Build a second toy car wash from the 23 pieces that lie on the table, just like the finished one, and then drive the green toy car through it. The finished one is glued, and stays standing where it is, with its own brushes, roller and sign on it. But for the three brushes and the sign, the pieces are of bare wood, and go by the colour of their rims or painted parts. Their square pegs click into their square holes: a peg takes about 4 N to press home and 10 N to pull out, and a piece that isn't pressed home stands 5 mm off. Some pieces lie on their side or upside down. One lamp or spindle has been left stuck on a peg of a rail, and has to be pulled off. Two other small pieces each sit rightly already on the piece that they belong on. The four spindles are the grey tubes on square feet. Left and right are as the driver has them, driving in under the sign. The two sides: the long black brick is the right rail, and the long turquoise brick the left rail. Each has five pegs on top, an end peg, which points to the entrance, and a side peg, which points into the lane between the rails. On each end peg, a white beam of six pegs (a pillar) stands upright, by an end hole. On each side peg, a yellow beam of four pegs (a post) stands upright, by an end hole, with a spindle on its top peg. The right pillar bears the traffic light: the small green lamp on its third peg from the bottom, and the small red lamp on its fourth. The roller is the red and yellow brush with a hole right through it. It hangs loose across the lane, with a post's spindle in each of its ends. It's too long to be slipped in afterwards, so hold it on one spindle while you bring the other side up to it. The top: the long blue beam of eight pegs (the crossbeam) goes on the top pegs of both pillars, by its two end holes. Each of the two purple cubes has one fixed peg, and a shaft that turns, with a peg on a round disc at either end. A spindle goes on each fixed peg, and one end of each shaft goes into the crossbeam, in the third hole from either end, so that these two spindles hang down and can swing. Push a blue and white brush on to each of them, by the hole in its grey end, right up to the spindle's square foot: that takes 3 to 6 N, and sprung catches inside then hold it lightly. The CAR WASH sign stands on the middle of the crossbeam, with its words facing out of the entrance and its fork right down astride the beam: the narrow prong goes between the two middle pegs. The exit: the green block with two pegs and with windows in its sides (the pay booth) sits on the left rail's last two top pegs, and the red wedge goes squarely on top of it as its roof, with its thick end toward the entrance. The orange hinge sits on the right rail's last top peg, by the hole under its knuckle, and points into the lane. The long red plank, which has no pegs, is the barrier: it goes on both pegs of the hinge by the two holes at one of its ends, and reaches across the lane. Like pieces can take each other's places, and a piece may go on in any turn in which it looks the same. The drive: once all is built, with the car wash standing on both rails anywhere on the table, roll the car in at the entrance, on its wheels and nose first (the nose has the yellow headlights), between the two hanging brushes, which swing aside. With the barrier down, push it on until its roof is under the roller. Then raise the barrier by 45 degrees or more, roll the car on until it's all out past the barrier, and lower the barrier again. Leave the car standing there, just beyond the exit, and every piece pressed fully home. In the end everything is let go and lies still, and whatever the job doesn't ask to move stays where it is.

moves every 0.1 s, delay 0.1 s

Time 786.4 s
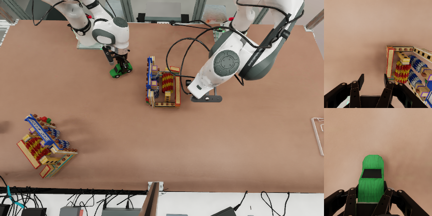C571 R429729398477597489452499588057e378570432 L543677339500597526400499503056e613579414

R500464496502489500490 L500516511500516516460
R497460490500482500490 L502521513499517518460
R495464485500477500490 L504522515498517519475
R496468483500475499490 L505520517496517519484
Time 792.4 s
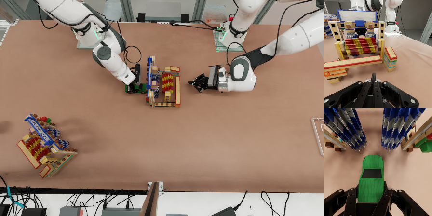C571 R457729363526597499499499400057e380583411 L542719368413543525527500596000e668609400

R497505501501500501526
R496505501501500501526
R496504501501500501522
R498502502501500500507
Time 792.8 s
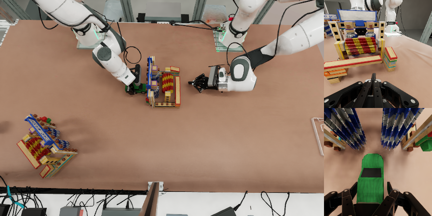C571 R457731362526597499499500400083e380583411 L542719368413543525527500596000e668609400

R500498502
R501496502
R500495501
R500496502
R500496502
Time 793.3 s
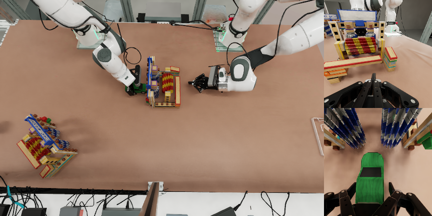C571 R457731363526597500499500400083e380584410 L542719368413543525527500596000e668609400

R498496501
R497497501
R496497500
R496497500
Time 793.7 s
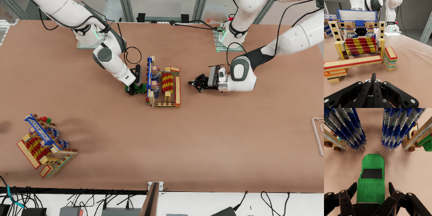C571 R457731363526597500499500400083e380584410 L542719368413543525527500596000e668609400

R497498501
R497498502
R498499503
R498500503
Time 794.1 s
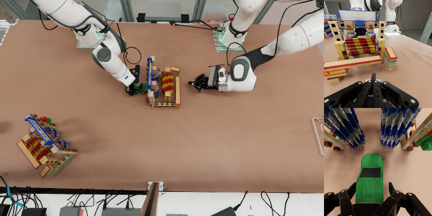C571 R457730362526597500499500400083e379584410 L542719368413543525527500596000e668609400

R498500503
R498500502
hold
hold
